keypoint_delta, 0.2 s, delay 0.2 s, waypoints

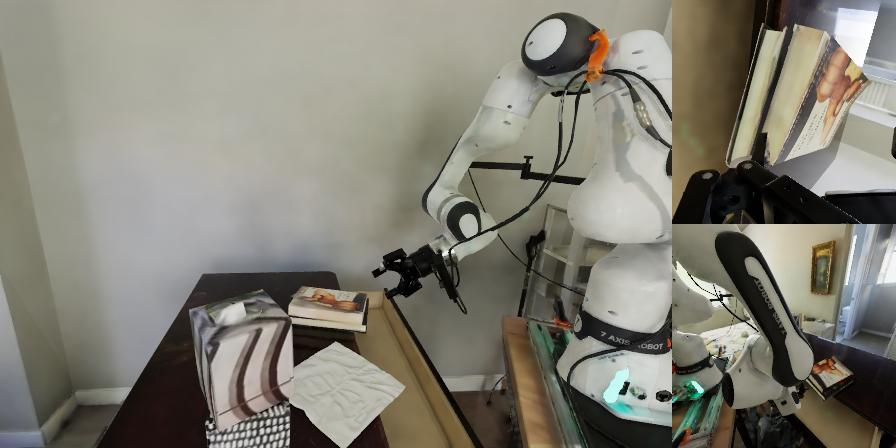R 135 409 823, -85 53 -8, -49 -83 -27, 88. Camera 513, 1 27 96, 100 -4 0

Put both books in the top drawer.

R523550476479484511493470543
